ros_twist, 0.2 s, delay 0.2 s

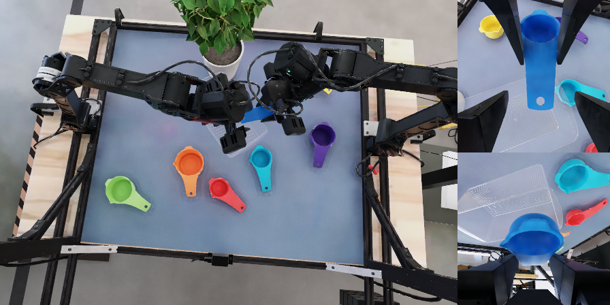R 17 -80 207, -23 60 -77, -94 -34 1, 39. L -3 -27 215, 22 -59 -78, -94 -33 -1, 67. Camera -271 -5 973, 22 1 -98, 8 -100 1

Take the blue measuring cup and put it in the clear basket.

right_twist: {linear: {x: 0.000, y: 0.000, z: 0.000}, angular: {x: 0.00, y: 0.00, z: 0.00}}
right_gripper: {position: 0.000}
left_twist: {linear: {x: 0.001, y: -0.005, z: -0.007}, angular: {x: 0.00, y: 0.00, z: -0.03}}
left_gripper: {position: 0.007}
